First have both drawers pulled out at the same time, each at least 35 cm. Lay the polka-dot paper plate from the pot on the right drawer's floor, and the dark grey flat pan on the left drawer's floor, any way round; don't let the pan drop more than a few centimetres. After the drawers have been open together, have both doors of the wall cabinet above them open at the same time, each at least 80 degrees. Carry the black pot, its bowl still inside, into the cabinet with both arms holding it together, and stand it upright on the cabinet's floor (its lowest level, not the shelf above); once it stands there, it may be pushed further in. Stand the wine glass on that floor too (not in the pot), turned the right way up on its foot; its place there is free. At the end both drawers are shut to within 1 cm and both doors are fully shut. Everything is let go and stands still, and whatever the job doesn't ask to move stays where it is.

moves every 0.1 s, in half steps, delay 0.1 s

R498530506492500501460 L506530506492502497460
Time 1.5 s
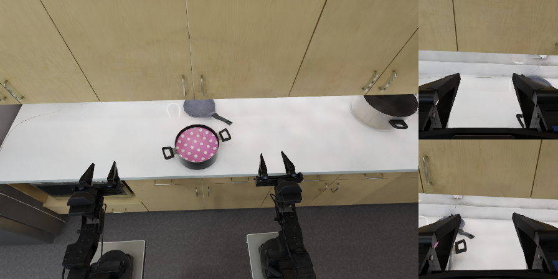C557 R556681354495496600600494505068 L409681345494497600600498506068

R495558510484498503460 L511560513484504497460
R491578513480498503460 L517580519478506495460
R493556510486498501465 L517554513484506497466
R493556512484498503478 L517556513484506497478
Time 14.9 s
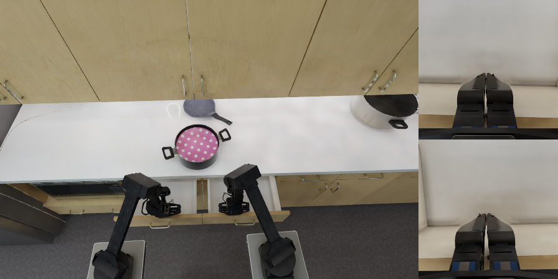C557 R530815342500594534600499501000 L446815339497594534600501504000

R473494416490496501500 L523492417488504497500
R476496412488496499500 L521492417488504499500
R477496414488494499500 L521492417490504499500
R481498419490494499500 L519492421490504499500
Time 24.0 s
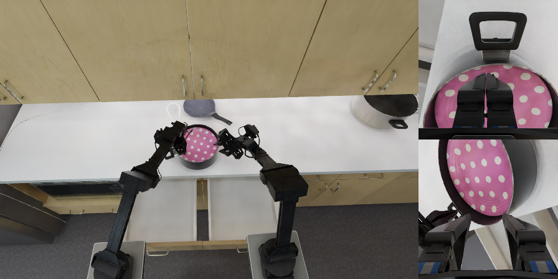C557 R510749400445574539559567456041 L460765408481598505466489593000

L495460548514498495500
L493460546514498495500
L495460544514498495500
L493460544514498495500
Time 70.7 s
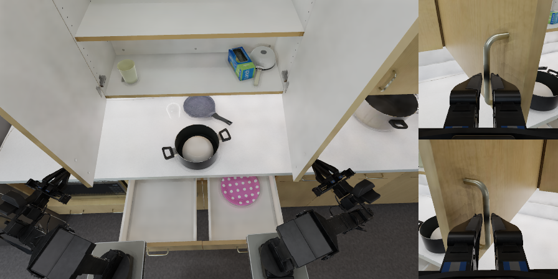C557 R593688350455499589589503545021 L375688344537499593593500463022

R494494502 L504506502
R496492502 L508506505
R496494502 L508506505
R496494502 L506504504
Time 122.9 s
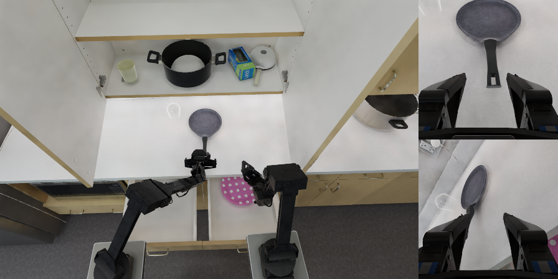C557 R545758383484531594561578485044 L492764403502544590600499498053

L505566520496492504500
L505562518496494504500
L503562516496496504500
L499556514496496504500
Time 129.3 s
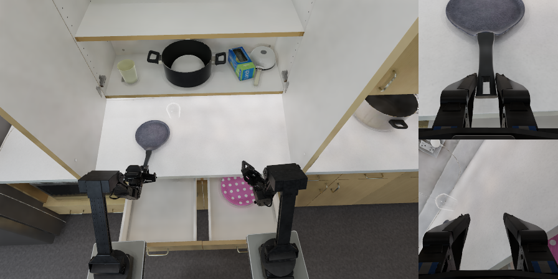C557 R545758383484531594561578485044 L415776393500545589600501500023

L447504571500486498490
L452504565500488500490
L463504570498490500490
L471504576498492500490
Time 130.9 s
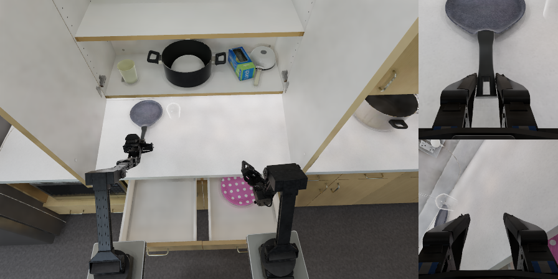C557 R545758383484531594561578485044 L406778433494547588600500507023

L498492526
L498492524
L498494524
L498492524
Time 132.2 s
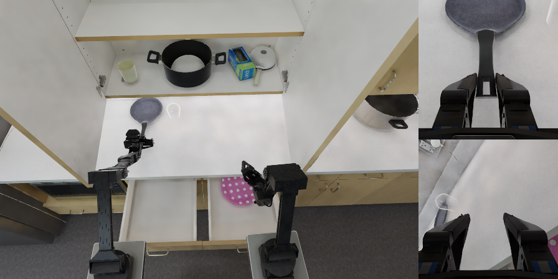C557 R545758383484531594561578485044 L406778438493547588600500507023

L500494504
L502496502
L502494504
L500494502
L500496502
L502496502
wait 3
L520500503502506500490
L540500509502508500490
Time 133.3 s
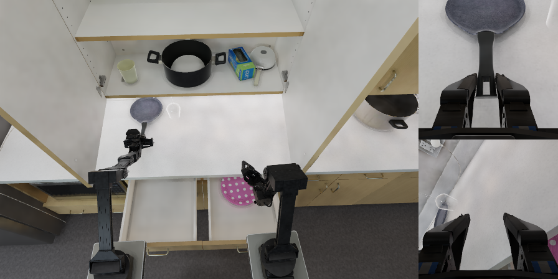C557 R545758383484531594561578485044 L406777439494546589600500507023

L557500510500510500490
L570506504498510500490
L575510491498510500490
L570514478496510500490
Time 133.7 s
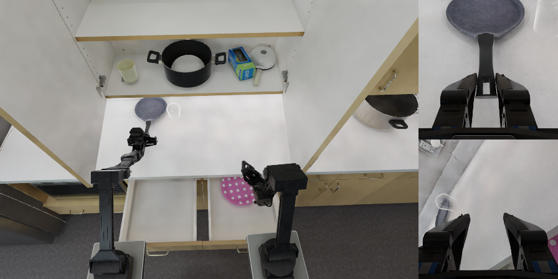C557 R545758383484531594561578485044 L414776441498544590600500502023

L562514466496510500490
L553510457496510500490
L551498455498510500490
L553496455498512500490
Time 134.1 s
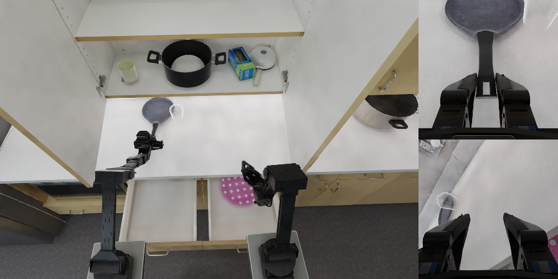C557 R545758383484531594561578485044 L423778435502545589600500497023

L559494454500512500490
L561496452498512500490
L561494454498512500490
L561496452498512500490
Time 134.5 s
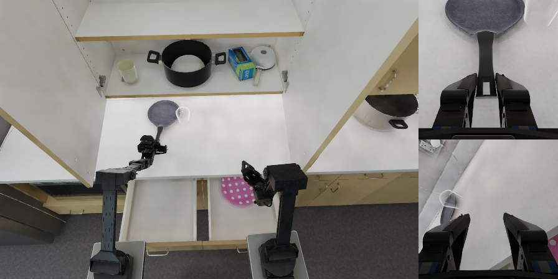C557 R545758383484531594561578485044 L429778429506545589600500493023

L559498452498512500490
L557500452498512500490
L557498452498514500490
L555498451498512500490
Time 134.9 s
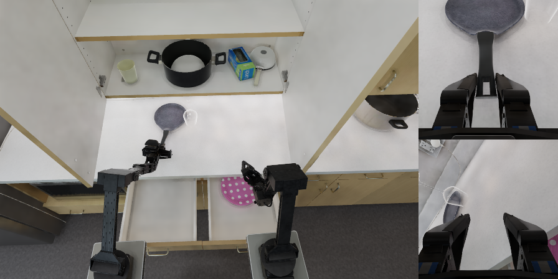C557 R545758383484531594561578485044 L437778422511545589599500487023

L557498452498512500490
L557498452498512500490
L557498450498514500490
L555500449498512500490
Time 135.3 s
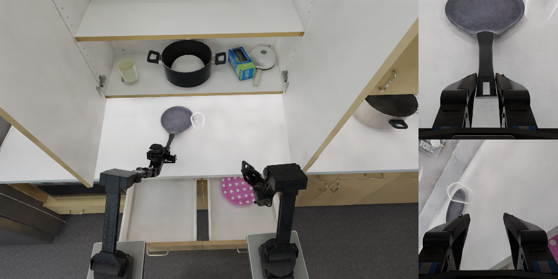C557 R545758383484531594561578485044 L445778416516545588598500482023

L557498450498512500490
L555500449498512500490
L553498453498512500490
L547500457498512502490
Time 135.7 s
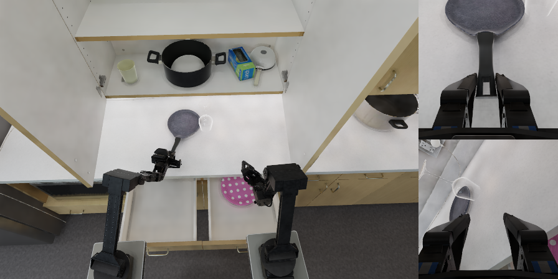C557 R545758383484531594561578485044 L453778409522545587597500476023

L539502460498510502490
L524502471498506502490
L520502473
L520502473496506502490
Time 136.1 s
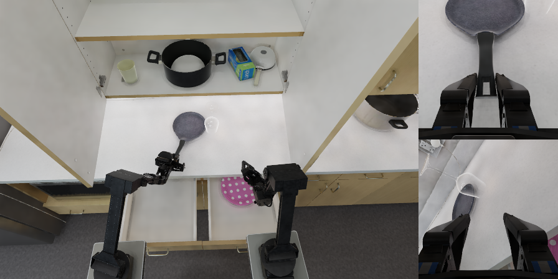C557 R545758383484531594561578485044 L457778406523545586596500474023

L522502473496506502490
L522500473498506502490
L524502471498506500490
L524500473498508500490
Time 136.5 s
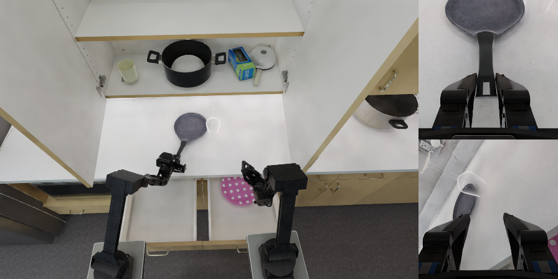C557 R545758383484531594561578485044 L459778405524545586596500473023

L522502475498506502490
L517500481
L511502483
L509502485
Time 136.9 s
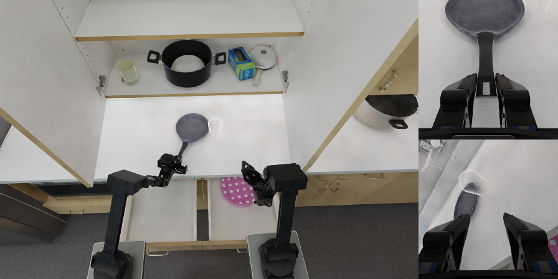C557 R545758383484531594561578485044 L460778404525544586596500472023

L511500485
L509502483
L507502486
L505500492
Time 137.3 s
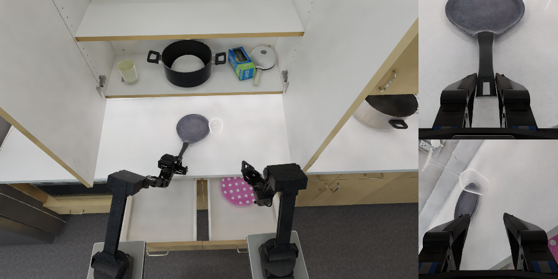C557 R545758383484531594561578485044 L461778402526545585596500471023

L502502496
hold
hold
R493500514499504514500 L484502475498488500490
R484500531498508530500 L469500452498476500490
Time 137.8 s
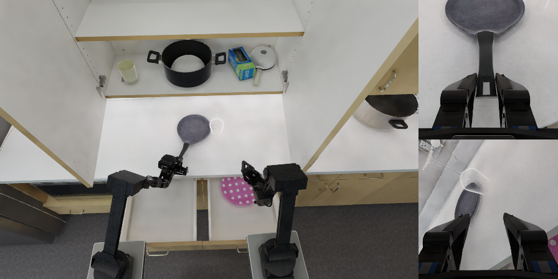C557 R545757383484531594558580484044 L461778400525546585596501471023

R475500541500510538500 L472500434500464498490
R469504540497510540500 L476500430500458498490
R463506540497508540500 L478498434502452498490
R465506542497508540500 L482500437502452498490
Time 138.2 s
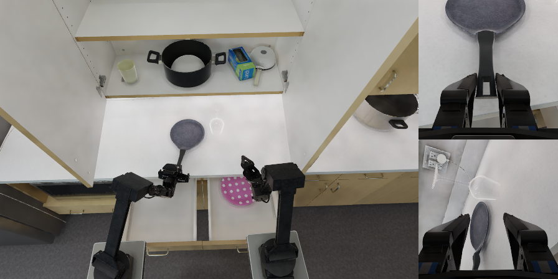C557 R542756391484527595532593479044 L460778386505546589600501494023

R467508542497508542500 L480500443500450498490
R467508540497508542500 L477500448500450500490
R467506540499508540500 L477500452500450500490
R465504540499508540500 L475502458500450498490
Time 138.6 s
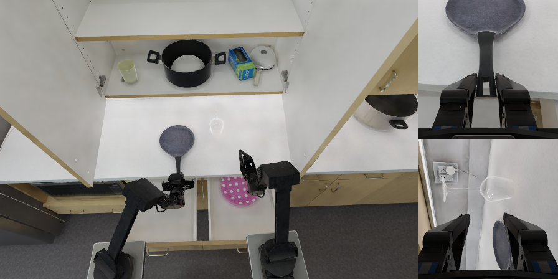C557 R538756398484523596504597477044 L460778376482546587598502520023

R467506540497508540500 L476504466502450498490
R465506540497506540500 L476504470502450500490
R467506540499506542500 L479510483500466500490
R465504540499506542500 L481516491498480500490
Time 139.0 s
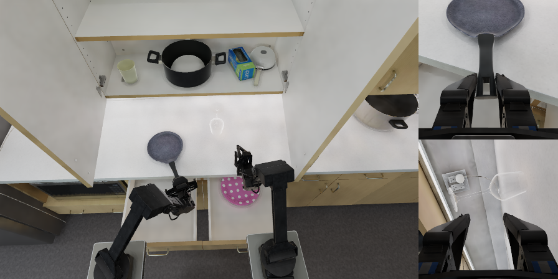C557 R534756405485520597477595477044 L459776372464545582592500540023

R465504540499506540500 L482516499500490502490
R465506540497506540500 L482518499498492502490
R463504540499506542500 L484518501498494502490
R463504540499506542500 L484518501498494502490
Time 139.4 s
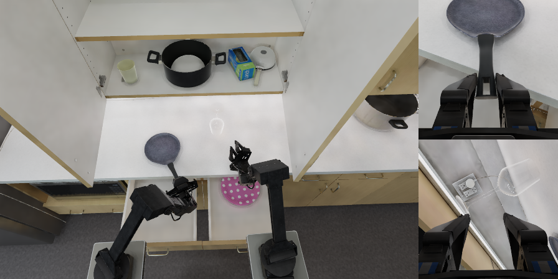C557 R531756413485516598451585479044 L459776372463545581591500542023

R464502538499504542500 L486514501
R465502540501504542500 L488512499
R466502538501504540500 L488506499
R464502538501504540500 L488504501
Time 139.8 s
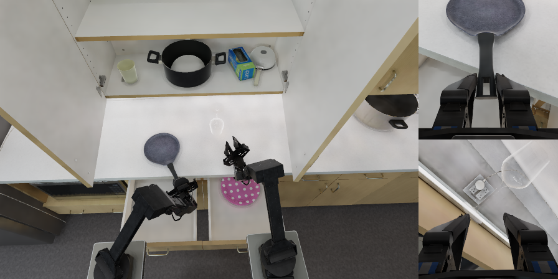C557 R527756419486512598430569482044 L458777371462545581590501543023

R462500538501504542500 L490504501
R464500538501502542500 L494502502
R464498538501502542500
R466498538501502542500
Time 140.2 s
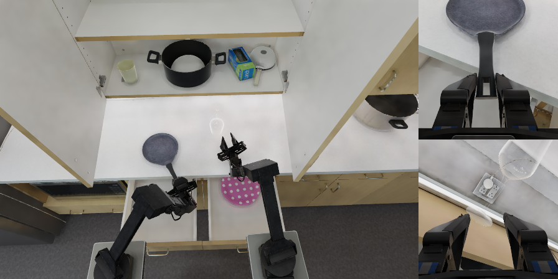C557 R523757426487509599413548485044 L457778372461545580590501544023

R464496538501502544500
R462496538503502544500
R468496524502500526500
R471496522502498524500
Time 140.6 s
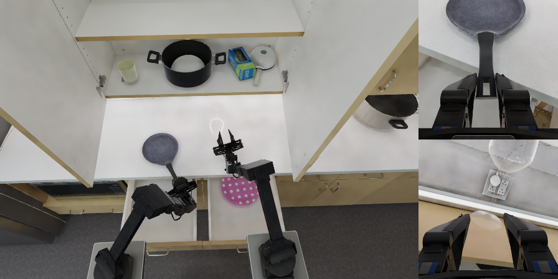C557 R520757431488505599405528487044 L457778372461545580590501544023

R473496522502500526500
R472496524504500526500
R473496514503498518500
R475496512503498516500
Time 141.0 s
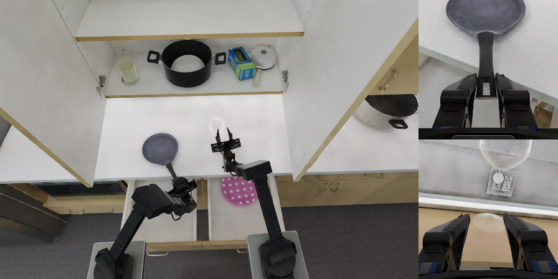C557 R519757435489503599402515489044 L457778372461545580590501544023

R477494515503498518500
R475496516503498518500
R473494514503498520500
R473492514503498518500
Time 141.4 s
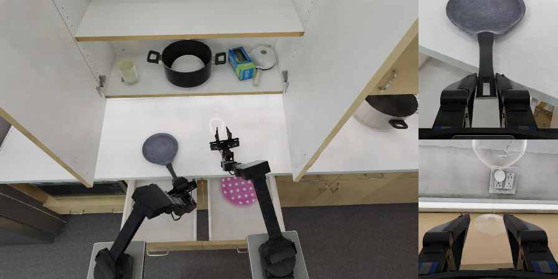C557 R518757437490501599401506490044 L457778372461545580590501543023

R475494510503496512500
R480494507502496506500
R480492503
R484488503
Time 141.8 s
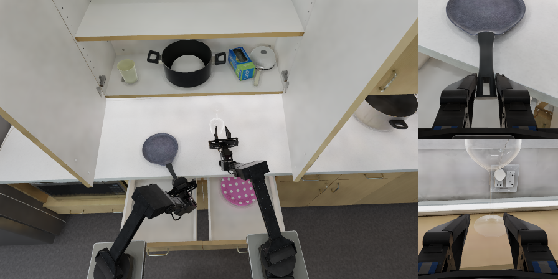C557 R517757438489501599401502489044 L457778372461545580590501543023

R482488501
R484490501
R484490501
R490494501
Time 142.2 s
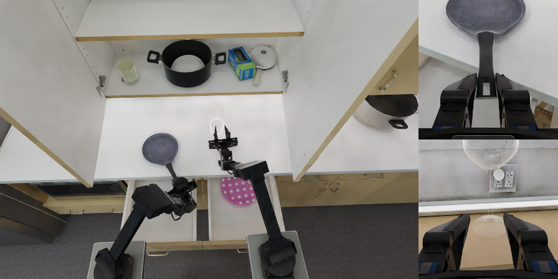C557 R515757438488501599401501488044 L457778372461545580590501543023

R496496502
hold
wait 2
R496500524 L500500500500500500526
R493500550 L500500500500500500526
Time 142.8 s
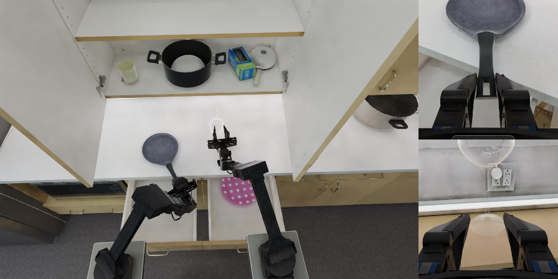C557 R514755440488500599401500488044 L457778372460545580590502544035

R494506562502500500500 L500500504494500496521
R500508566 L497502508488500493500
R506508561 L493502518475496486500
R513506555 L492496528467494480500
